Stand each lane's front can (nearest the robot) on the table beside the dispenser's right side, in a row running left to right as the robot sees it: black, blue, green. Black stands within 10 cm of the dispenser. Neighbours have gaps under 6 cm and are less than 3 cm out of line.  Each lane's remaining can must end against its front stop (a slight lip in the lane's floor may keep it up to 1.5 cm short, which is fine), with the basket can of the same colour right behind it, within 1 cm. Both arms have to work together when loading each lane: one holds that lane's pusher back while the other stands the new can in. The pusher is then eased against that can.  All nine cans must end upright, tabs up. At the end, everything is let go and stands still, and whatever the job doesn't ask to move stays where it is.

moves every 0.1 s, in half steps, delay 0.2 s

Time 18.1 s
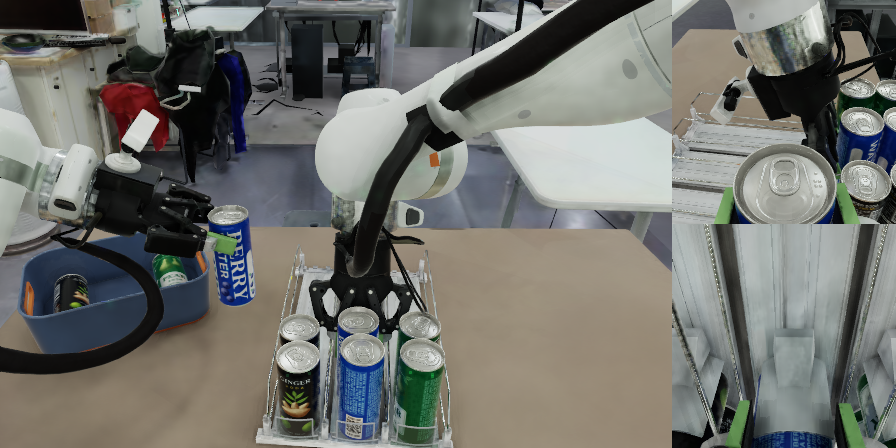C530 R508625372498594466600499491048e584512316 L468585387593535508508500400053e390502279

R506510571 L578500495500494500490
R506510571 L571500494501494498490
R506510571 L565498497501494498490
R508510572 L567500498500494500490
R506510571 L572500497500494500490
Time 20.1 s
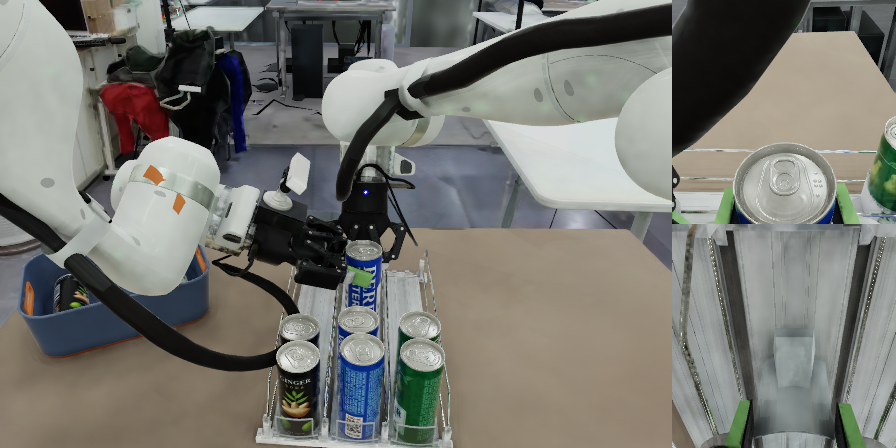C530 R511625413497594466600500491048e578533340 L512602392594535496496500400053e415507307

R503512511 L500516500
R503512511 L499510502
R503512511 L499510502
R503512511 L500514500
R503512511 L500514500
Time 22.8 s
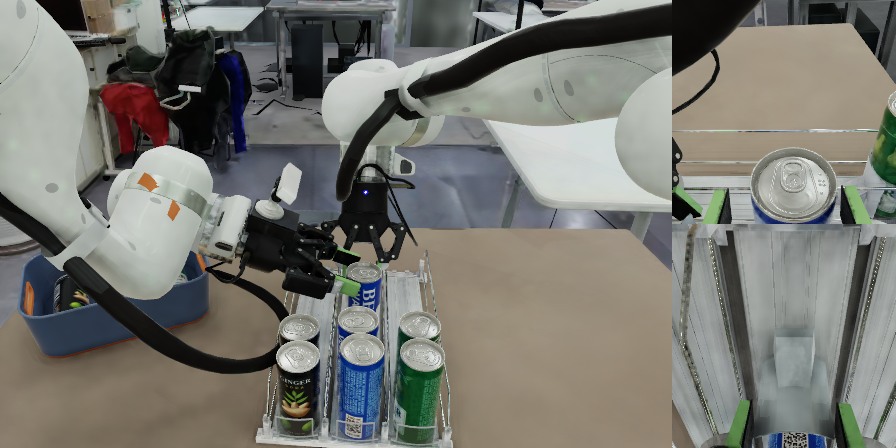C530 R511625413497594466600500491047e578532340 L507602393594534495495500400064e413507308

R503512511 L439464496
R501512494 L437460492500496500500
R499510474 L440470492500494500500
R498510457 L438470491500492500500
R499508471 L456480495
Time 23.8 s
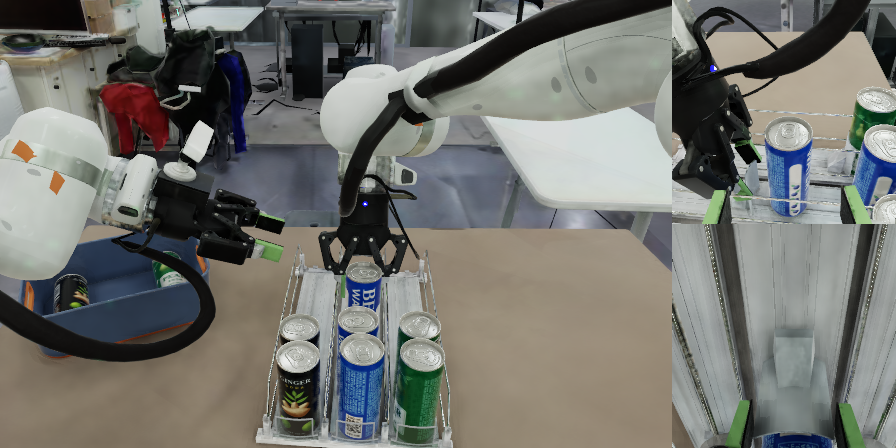C530 R510625401497594466600500491048e580525333 L478587390593534509510500401064e397502287

R500504481 L452476499500480500500
R499504471 L433462490500474500500
R500504481 L458472484498484499500
R500504477 L473500510486486503500
R498504468 L474516531473484507500
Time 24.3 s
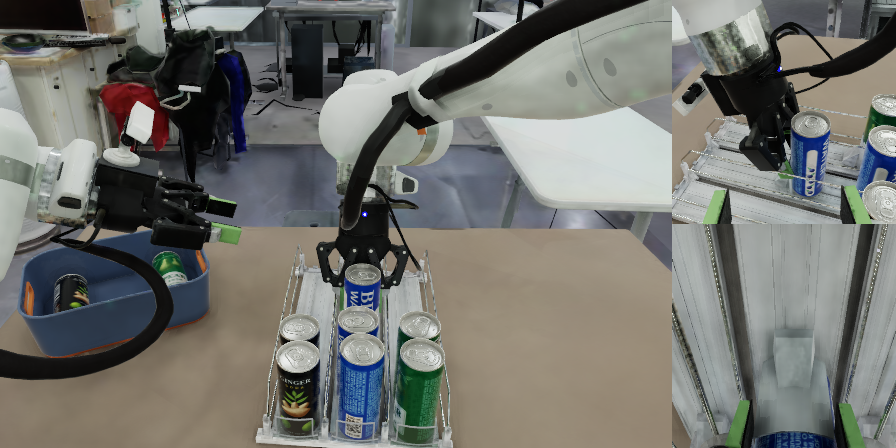C530 R510625395498594467600500491048e581520328 L466580388591534525526500403064e389503272

R496504456 L463514538469480509500
R496504456 L463508531470480508500
R498504468 L464514532470478508500
R498504476 L465514535469480509500
R501500491502500501514 L465512535469480509500
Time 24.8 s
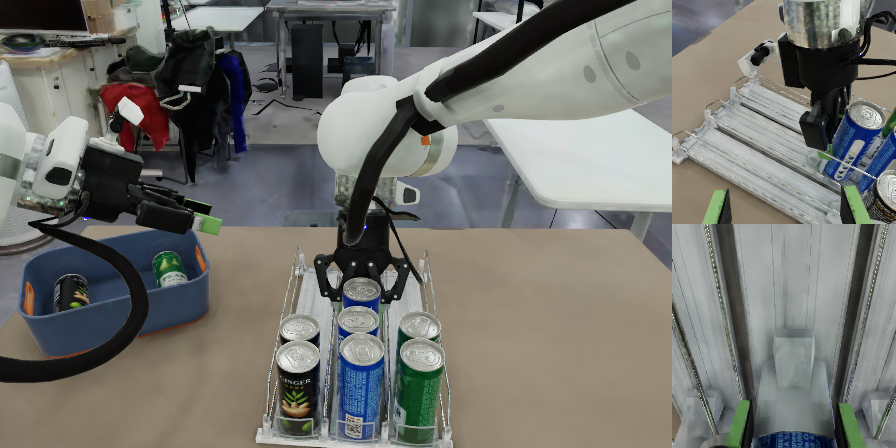C530 R509625385498594467600499491048e582516323 L457584396583547530543478413064e390503271

R500498500502500501505 L463510534470480508500
R501498503500500500505 L463512531470480508500
R503496502 L463514534470480508500
R503496502 L465512535469480509500
R503496502 L464512532470480508500
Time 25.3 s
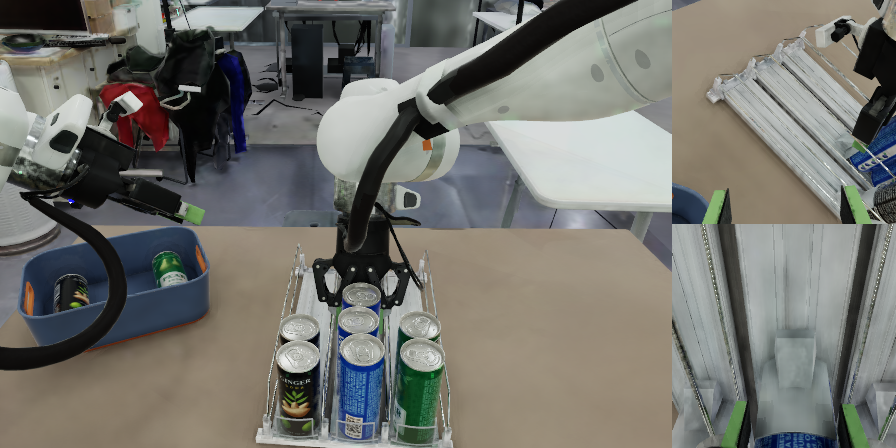C530 R509625384497594467600500491051e583515321 L447588404574561529560459431064e394502277

R502482504 L463512534470480508500
R502466504 L462512533470480508500
R501454505 L463512534469480509500
R500448507 L464510532469480509500
R499440509504504500500 L468508530473482507500
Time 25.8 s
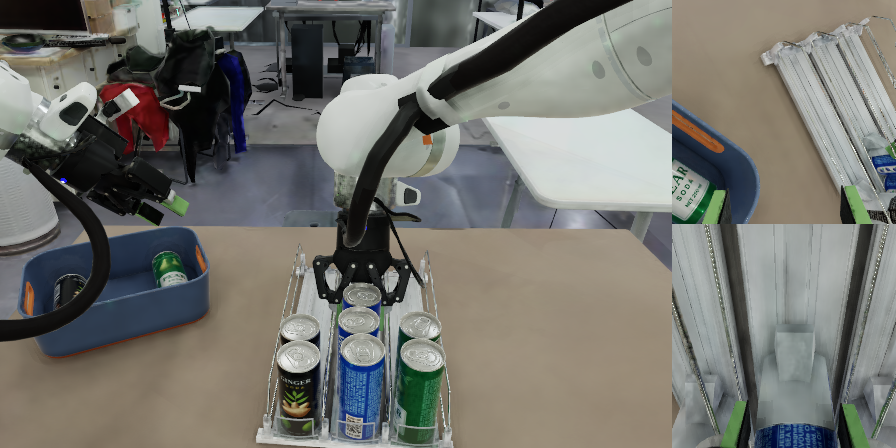C530 R509621384498594467600499491052e583514320 L437592412564573524574448458064e397502285

R497436510509506501500 L473508526476484504500
R497432510509506501500 L478506522481486505500
R497430505509506501500 L475506522480486507500
R495432509510506499500 L473506526478486505500
R496438507508506498500 L476506525479488504500
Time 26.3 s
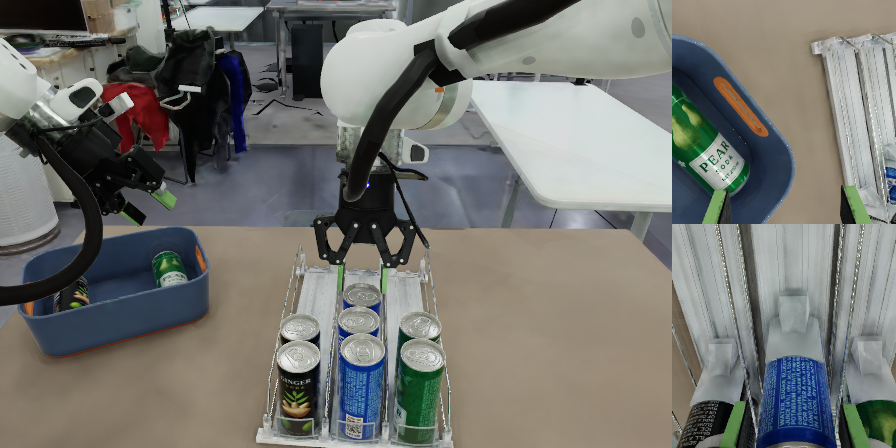C530 R509604386497596472599500487052e585511314 L430594418557581516582446481064e398503295

R496454484509514496513 L472508527476484504500
R497470466511522497513 L468508530473480507500
R496484441516526496510 L462512533469480509500
R495490434516530496500 L466516533469480509500
R493500433515530495500 L476528525470480508500
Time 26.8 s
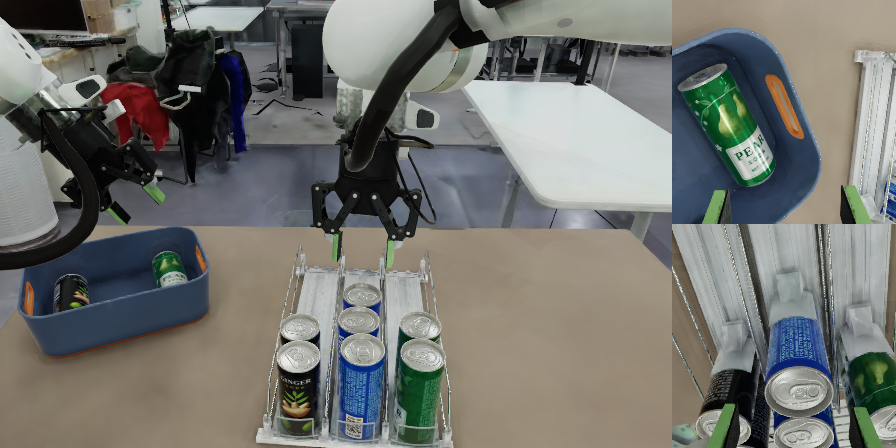C530 R509593379497598481596498471066e589506303 L422597424551586505586449507064e399505307

R496500437514530497500 L483540518470480508500
R496496441514528497500 L492550509473482507500
R497494451511522497500 L499546506477486507500
R497496463509518496500 L502538504481488505500
R497498486507510500500 L501520503489492503500
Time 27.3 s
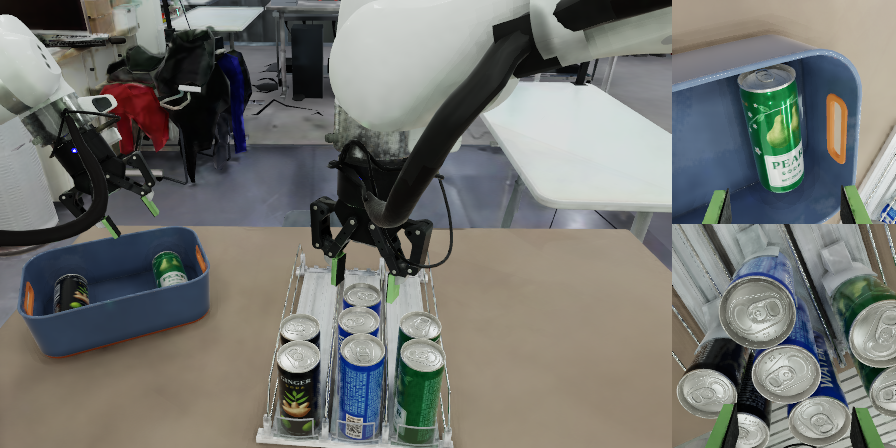C530 R508593362498600492585498447065e594502287 L418609428545589490585460534064e401510320

R497498486507508500500 L500504504
R496498484505510499500 L499496502
R493496480505510499500
R495496485504508500500
R499496490504506500500
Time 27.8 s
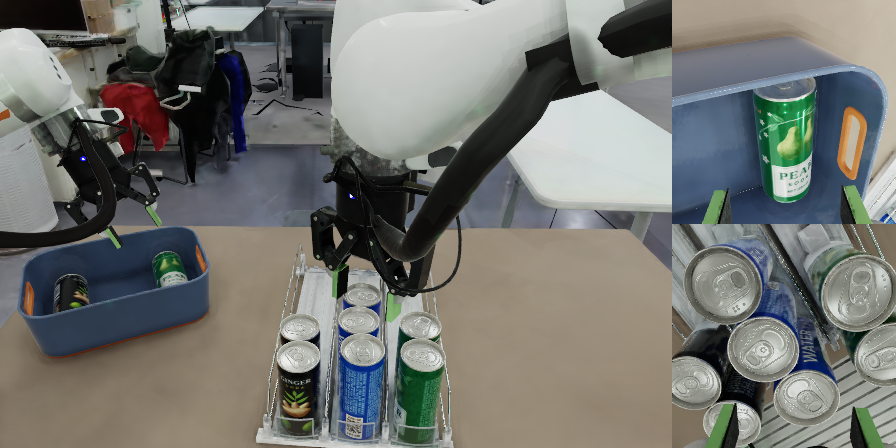C530 R508593356500600496579498439065e596502281 L418611428545589487585463538064e401512324

R497498489504506500500
R494496487504506500500
R496496488504506500500
R496496495
R496498500
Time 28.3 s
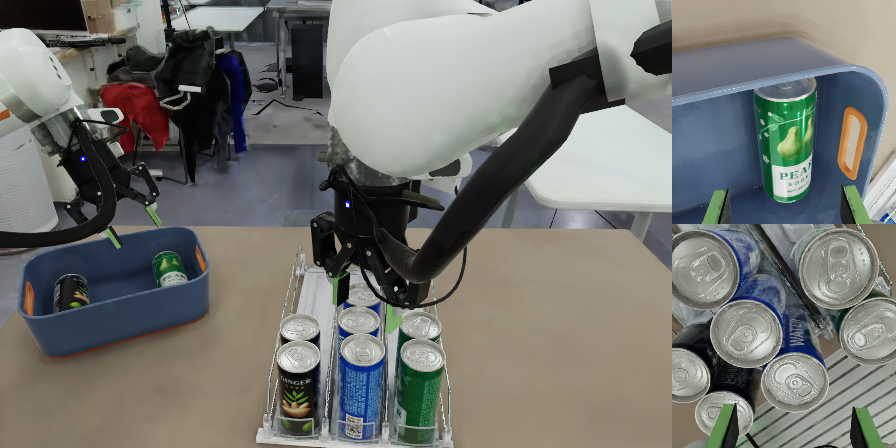C530 R508593353500600498575499434065e597501278 L418611428545589487585463538064e401512324

R497498505
R497498505
R495496504
R495496504
hold
hold
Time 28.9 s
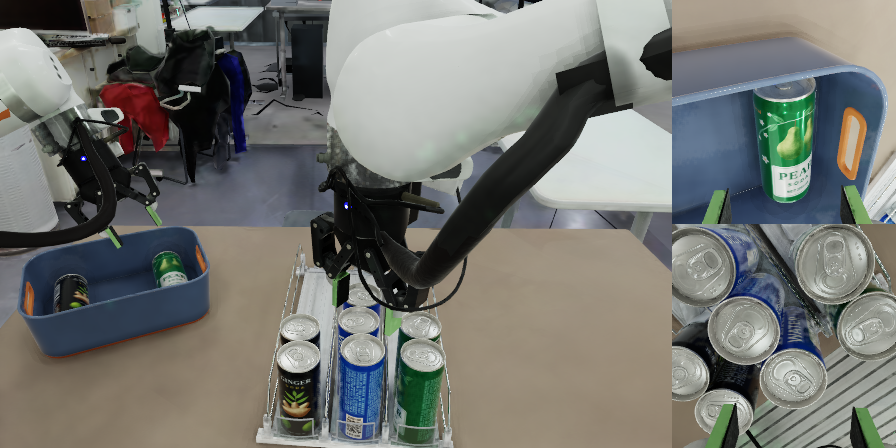C530 R507592353500600499575499434065e597501277 L418611428545589487585463538064e401512324

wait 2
R500530500
R501560498
R501558498
R500540500
R500530500
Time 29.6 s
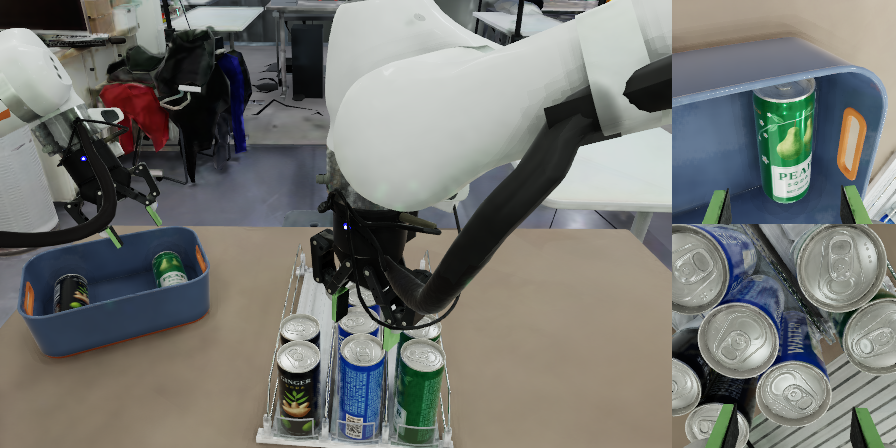C530 R508601353500600499575499434065e596502279 L418611428545589487585463538064e401512324

R500542500
R499544502
R500522500502500501460
R500508500502500501460
R501500498500500500460
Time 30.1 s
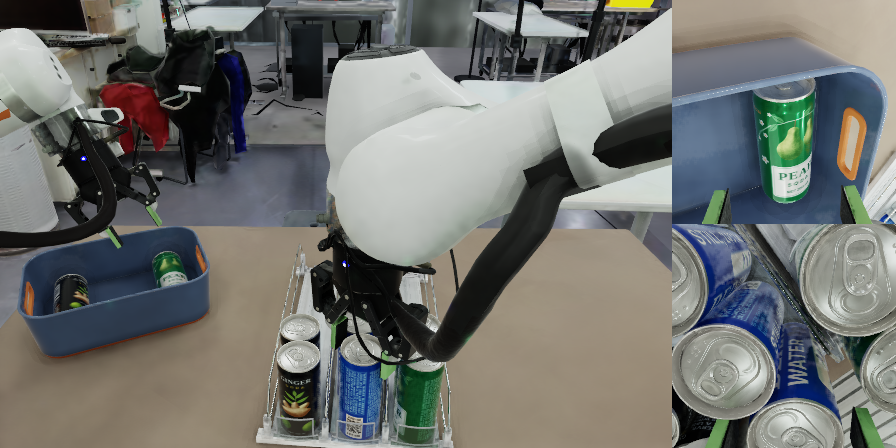C530 R507609353500600499575500434062e595502281 L418611428545589487585463538064e401512324

R503498499500500500460
R503498499500500500460
R503498499500500500460
hold
hold
